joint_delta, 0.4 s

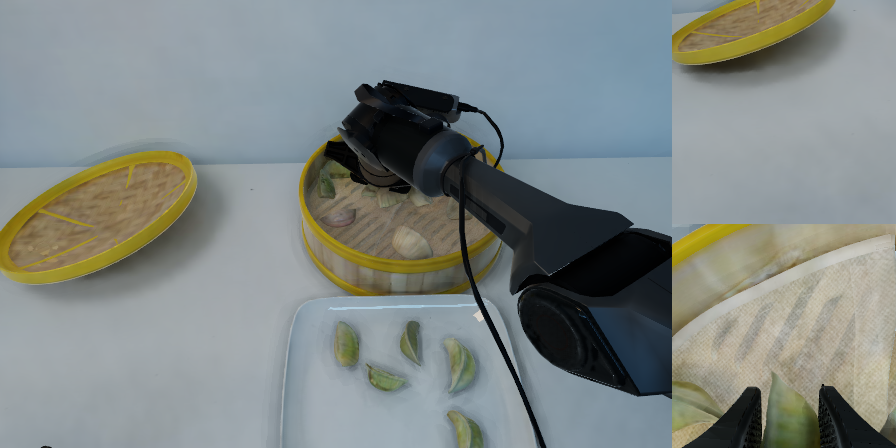R joints 32 152 -140 -28 56 61, 574 -44 41, 59 -9 -80, -29 -95 -11, 25. L joints -2 0 2 -2 24 5, 171 288 133, 93 -3 -37, -7 -99 -8, 99. Camera 15 8 533, 69 2 -72, -1 -100 -4

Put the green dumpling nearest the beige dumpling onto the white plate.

R507484473509541484493
